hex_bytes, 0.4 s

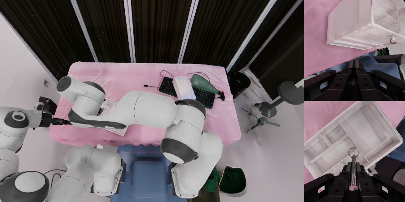R -278 846 398, 15 98 13, 54 3 -84, 6. L -455 908 341, 69 71 15, 72 -65 -25, 1. Camera 1159, 2 88 48, 100 -2 0

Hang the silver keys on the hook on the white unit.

61794A7BB82082B6A3FF5800800800800800800FFF
